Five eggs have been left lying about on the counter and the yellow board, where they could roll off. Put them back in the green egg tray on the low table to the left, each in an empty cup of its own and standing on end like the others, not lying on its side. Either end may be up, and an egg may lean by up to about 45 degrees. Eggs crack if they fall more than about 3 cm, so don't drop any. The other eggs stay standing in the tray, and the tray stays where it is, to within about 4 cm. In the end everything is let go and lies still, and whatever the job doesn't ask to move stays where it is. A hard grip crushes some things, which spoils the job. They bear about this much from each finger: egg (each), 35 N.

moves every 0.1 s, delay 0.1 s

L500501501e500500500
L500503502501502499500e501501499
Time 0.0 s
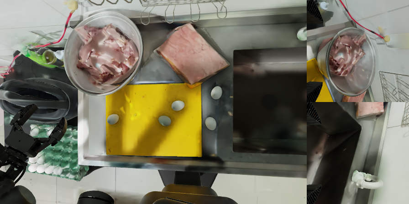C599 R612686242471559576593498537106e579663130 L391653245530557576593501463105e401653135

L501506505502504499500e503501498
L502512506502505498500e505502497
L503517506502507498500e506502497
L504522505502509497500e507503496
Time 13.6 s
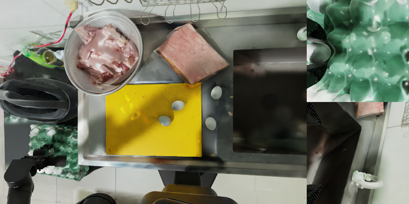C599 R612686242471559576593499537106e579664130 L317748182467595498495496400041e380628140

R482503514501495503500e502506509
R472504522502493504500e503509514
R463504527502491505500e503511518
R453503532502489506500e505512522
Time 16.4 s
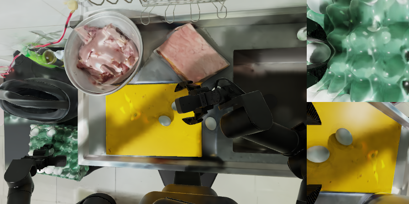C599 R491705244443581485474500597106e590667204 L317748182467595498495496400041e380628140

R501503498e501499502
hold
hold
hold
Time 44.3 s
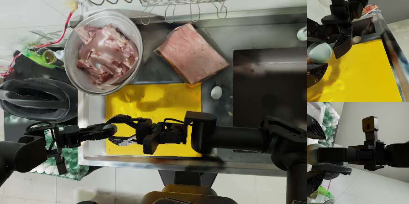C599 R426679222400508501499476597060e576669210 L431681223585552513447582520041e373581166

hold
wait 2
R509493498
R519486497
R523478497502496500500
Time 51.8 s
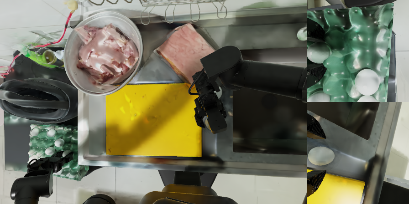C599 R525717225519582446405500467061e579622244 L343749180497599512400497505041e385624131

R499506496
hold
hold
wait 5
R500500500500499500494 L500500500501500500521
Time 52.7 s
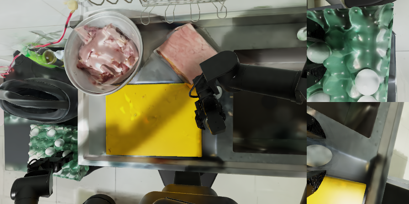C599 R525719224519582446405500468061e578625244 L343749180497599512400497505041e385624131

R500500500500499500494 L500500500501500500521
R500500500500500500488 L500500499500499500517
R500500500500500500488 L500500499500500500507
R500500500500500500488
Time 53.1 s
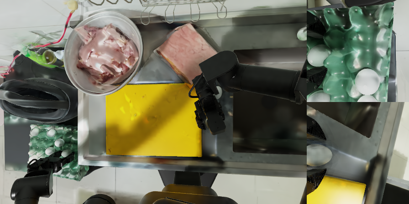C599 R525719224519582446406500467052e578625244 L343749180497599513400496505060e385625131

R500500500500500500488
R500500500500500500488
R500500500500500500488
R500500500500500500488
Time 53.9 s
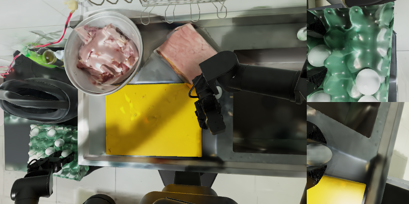C599 R525719223519582446406500467041e578625244 L343748180497599513400496505061e385623131

R500478501 L505462504
R499473502500501501500 L512452507500500498500
R496470502499504503500 L523453515501501493500
R495470502499506503500 L530458519501502489500
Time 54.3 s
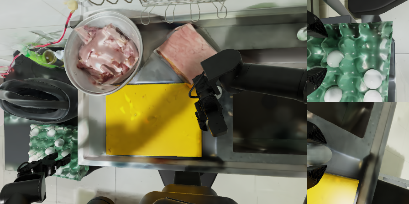C599 R524708223516581444405498469041e581619244 L348730183502599513400502505061e387614127

R493470502498506504500 L535462521501503487500
R491470501498507504500 L536463521501503486500
R489470500498508504500 L538465523501503485500
R487469500497508505500 L537466524501503484500
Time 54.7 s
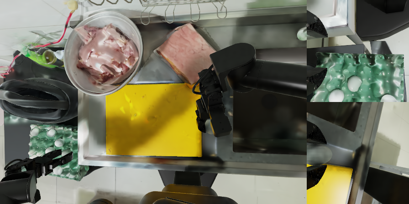C599 R520696222506579439402492480041e587614243 L365715191525596514403524508061e385608127

R484469500497508506500 L538467524501503484500
R482470499497508505500 L538468523501502485500
R480470498497508505500 L540468524501503485500
R479470498497509505500 L540468524502503485500
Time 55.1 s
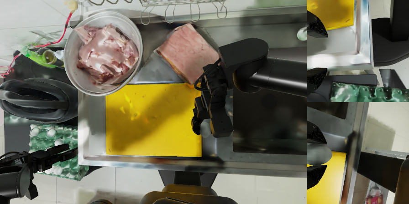C599 R514686221494576435402485491041e590609242 L379703199545588514411544511061e383607130

R476469498497510506500 L540469525502503484500
R474469497497509506500 L540469524501503484500
R473469496497509506500 L540469525502503485500
R471469496496510506500 L540469525502503485500
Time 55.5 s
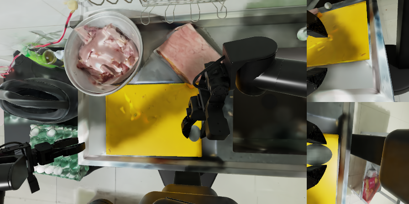C599 R503673219479571433403477505041e593605241 L397690208565575514424563515061e379608136

R468469496496511506500 L541470525502503484500
R466470496496511507500 L541470525502503484500
R472474496497509506500 L534475520501502487500
R477480496497507504500 L526481516500502490500
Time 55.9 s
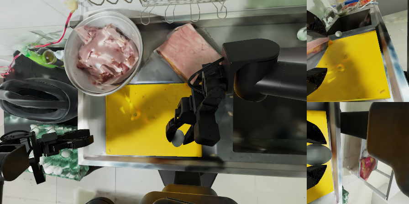C599 R489660217461563433408468524041e593602240 L415676219582555513443580520061e376611143

R488489498499503502500 L513491508500501495500
R497496499 L504498502
hold
Le499496501
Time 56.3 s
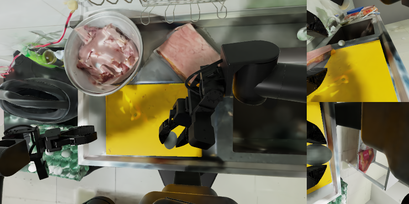C599 R486658216457561434410467527041e593601240 L419674221585552512447582520061e375612146

Le499495501
R496500500500501501500e500502500
R487503497498504502500e497507502
R475508494495508502500e494515504
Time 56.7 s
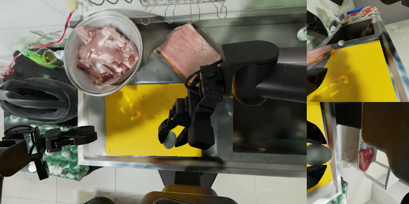C599 R483658217454560435411466530041e592603241 L419674221585552512447582520061e374611146

R464512491493511503500e490524505
R455514489491514504500e487531505
R449516488490517504500e485538504
R445517489490519504500e483543502
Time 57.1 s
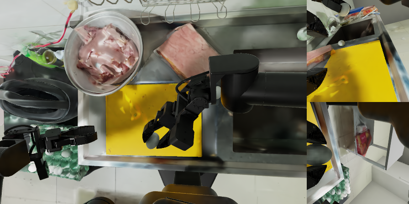C599 R465664215438551441422466553041e588614242 L419673221585552512447582520061e374611146

R444517490491521504500e481547498
R446517493491522504500e481549494
R450515496492523504500e480551490
R455515500493524503500e480551485
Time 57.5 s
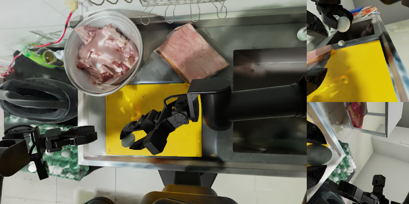C599 R442672215418542461447470579041e580633240 L419673221585552512447582520061e374611146

R462513502494524503500e480549481
R469512505495523502500e481545478
R477510506495521501500e481541477
R483508507496520500500e483536476
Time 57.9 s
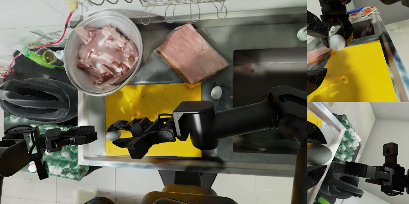C599 R429677219408539490479474594041e573650233 L419673221585552512447582520061e374611146

R490507508497517500500e485530477
R494504506498514500500e489524480
R497504506498511499500e491517484
R498501500498505500500e494510490
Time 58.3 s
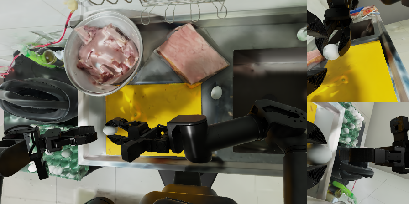C599 R427680223409540508498476597041e568660226 L419673221585552512447582520061e374611146

Re499504495
hold
hold
hold
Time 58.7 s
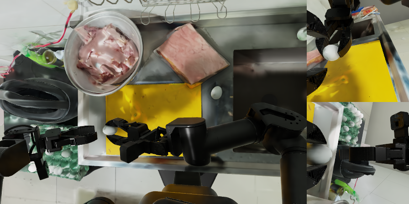C599 R426680223409540510501477597041e567662224 L419673221585552512447582520061e374611146

hold
L507506502e499502502
L525517505e498506505
L539523505e498508507
L534517502e498507506
L516507499e500504502
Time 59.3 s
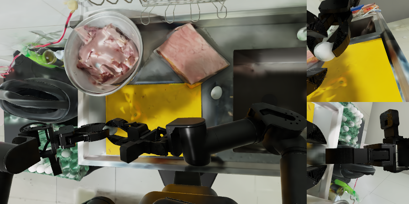C599 R426680223409540510501477597041e567662223 L430681223584552512446582520061e374613148

L503501499
L500500500
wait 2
L500501500500500500494
L500501500500500500494
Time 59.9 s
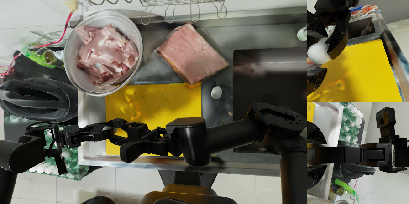C599 R426680223409540510501477597041e567662223 L431681223585552512447582520060e374614148

L500500500500500500488
L499500500500500500488
L499500500500500500488
L500500500500500500488
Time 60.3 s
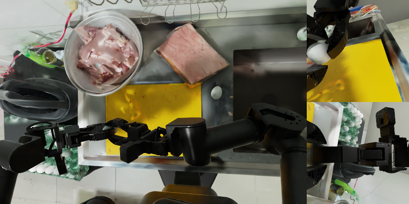C599 R426680223409540510501477597041e567662223 L431681223585552512447582520046e374614148

L500500500500500500488
L500500500500500499488
L500499500500500499488
L500500500500500500494
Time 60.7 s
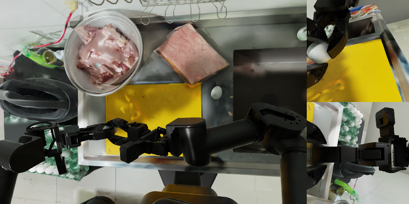C599 R426680223409540510501477597041e567662223 L431681223585552512447582520041e374614148

L500500500500500500494
L500500500500500500494
L500500500500500500504
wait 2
R500500500500500500521
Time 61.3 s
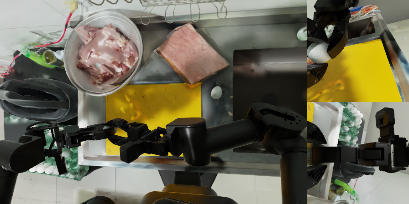C599 R426680223409540510501477597041e567662223 L431681223585552512447582520041e374614148

R500500500500500500521
R500500500500500500517
R500500500500500500507
hold
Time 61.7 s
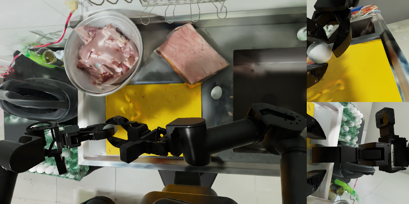C599 R426680223409540510501477597060e567662223 L431681223585552512447582520041e374614148

hold
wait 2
R508495499
R516490498
R523479497
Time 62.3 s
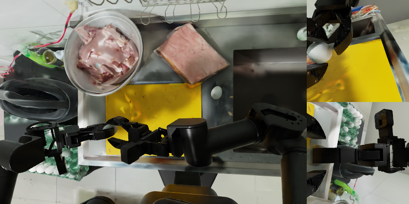C599 R428679222409540510500477597061e568662223 L431681223585552512447582520041e374614148

R527471496
R522462490
R517461484
R513466481
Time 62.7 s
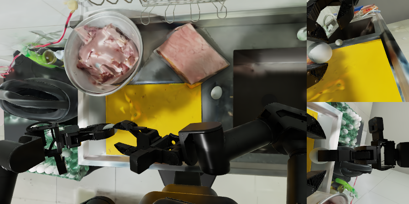C599 R438668218409541510501478597061e573660224 L431681223585552512447582520041e374614148

R512474482
R507487490
R501494496
Re501497503
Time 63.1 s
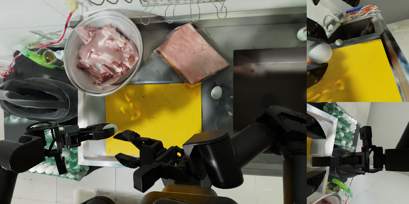C599 R441660213409540510501477597061e570662223 L431681223585552512447582520041e374614148

Re501497503
hold
hold
hold
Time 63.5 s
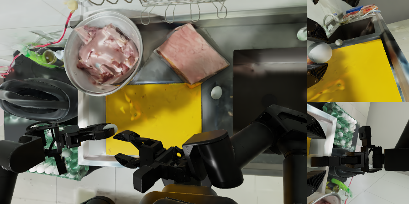C599 R441659212409539510501477597061e570661223 L431681223585552512447582520041e374614148

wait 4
L495492496
L490485492
L480478485
L473474479
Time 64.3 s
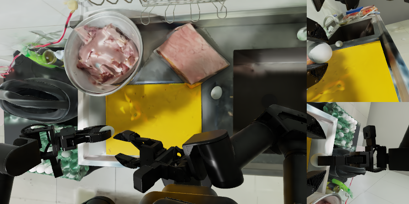C599 R441660212409540510501477597061e570661223 L428677220585551512447583520041e375613145

L469473477
L469474476
L469475476e511471480
L469476475e512465483
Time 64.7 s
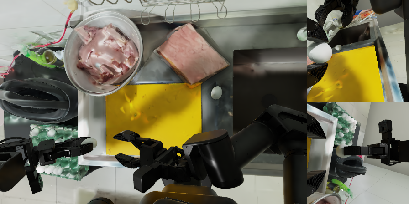C599 R441660212409540510501477597061e570661223 L415664209585551512448583521041e380606136

L472481478
L477485483
L488492491
L496498497e502490499
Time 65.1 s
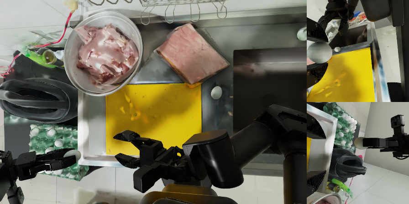C599 R441660212409540510501477597061e570661223 L406658203585552512447582520041e383598131

Le501492501
hold
hold
L495506501500499502500e500503499
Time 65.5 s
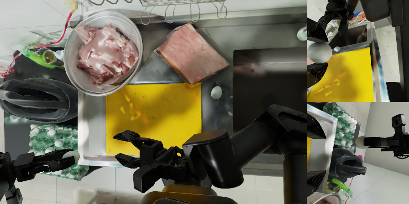C599 R441660212409540510501477597061e570661223 L406658202585552512447582520041e383597131

L484523502500497507500e499510499
L470545503500494513500e498520499
L458563504499493518500e498529500
L449575504498493522500e497536503
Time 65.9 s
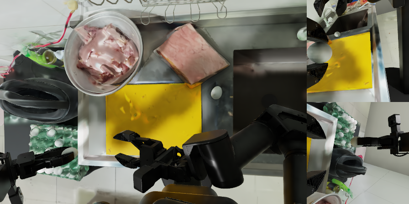C599 R441660212409540510501477597061e570661223 L393675203572567517430570515041e383604131

L443582503497494524500e497540506
L440584501496495526500e498542509
L440579501496496527500e499541512
L443570502496498526500e499538514
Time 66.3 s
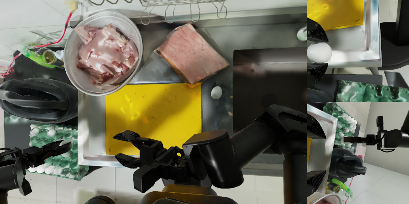C599 R441660212409540510501477597061e570661223 L365710203537591517407536505041e382619134

L449558504495501524500e499534517
L458544506496502521500e499528517
L469530507497502516500e500520513
L482517504498501509500e500512509
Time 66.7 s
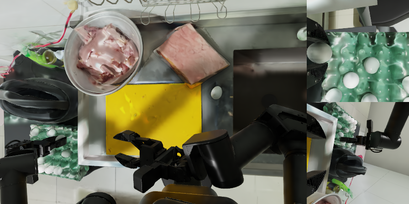C599 R441660212409540510501477597061e570661223 L346729204506599510400505505041e382630139

L494506503e499504504
L499502500
L499500500
hold
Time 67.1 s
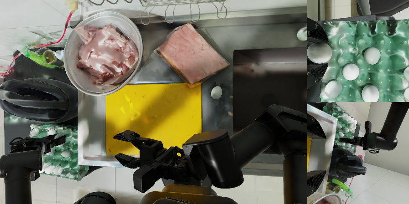C599 R441660212409540510501477597061e570661223 L344731205503599510400503505041e382633141

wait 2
L500512500501501499500e500504502
L500537500e502515508
L502555498501500498500e504523513
L504546499e504520512
L502522499e502509506
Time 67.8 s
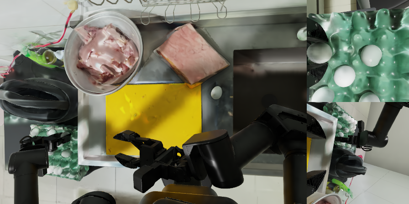C599 R441660212409540510501477597061e570661223 L344747204505599512400505506041e383638144

L501505501
hold
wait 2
R500498504499502501500e502502497
R501493514495508505500e507507490
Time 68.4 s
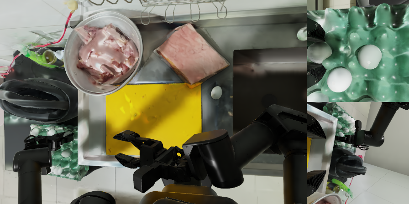C599 R441659213409539511502477597061e572662222 L345748205505599512400505506041e383640145

R504488528488516510500e514514478
R512490544482523512500e520519467
R525498559478530513500e525521457
R542511571475537512500e529519449
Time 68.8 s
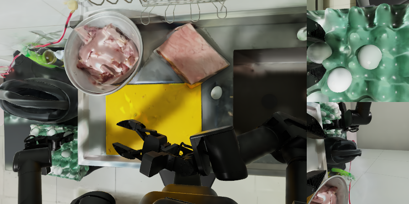C599 R446654230410528533535502594061e578667211 L345748205505599512400505506041e383640145

R562530574472542509500e531515443
R582549570471545506500e533509439
R598567556470545502500e533502438
R608579535470544498500e531496441
